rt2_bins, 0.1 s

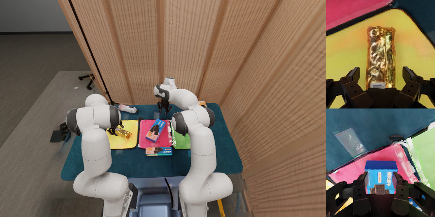R 623 -33 121, -31 15 -94, -44 -90 1, 44. L 463 346 40, -19 -46 -87, -92 39 -1, 78. Camera -116 -47 1087, 63 1 -78, 3 -100 0

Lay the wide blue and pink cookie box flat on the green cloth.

0 128 128 128 128 128 128 120 128 128 134 128 128 128 19
